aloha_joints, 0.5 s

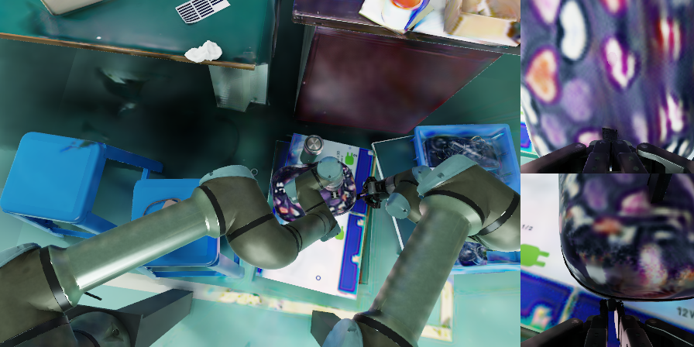R joints 58 14 66 -153 -74 43, 525 -382 188, -10 39 -91, 97 24 -1, 10. L joints 36 21 36 -161 -96 23, 539 -258 240, 6 -25 -97, 97 23 0, 1. Camera 230 1 1530, 24 3 -97, 14 -99 1
[0.627, 0.365, 0.620, -2.806, -1.680, 0.395, 0.01, 1.019, 0.244, 1.160, -2.671, -1.294, 0.750, 0.11]

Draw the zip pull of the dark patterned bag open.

[0.627, 0.365, 0.620, -2.806, -1.680, 0.395, 0.46, 1.016, 0.242, 1.168, -2.678, -1.295, 0.746, 0.06]
